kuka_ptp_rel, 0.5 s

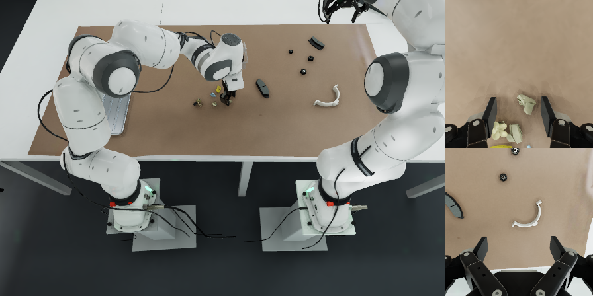R joints -1 -5 1 -99 -3 91 4, 520 -410 337, -6 -6 -100, -3 -100 6, 87. L joints -19 21 -31 -117 16 135 65, 419 -10 14, 0 1 -100, -85 52 0, 53. Camera -302 3 987, 43 2 -90, 1 -100 -2

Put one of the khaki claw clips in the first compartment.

R: GRIP(87.6)
L: PTP_REL {A1 0.05, A2 0.10, A3 -0.02, A4 0.17, A5 -0.19, A6 -0.22, A7 0.22}
L: GRIP(13.6)
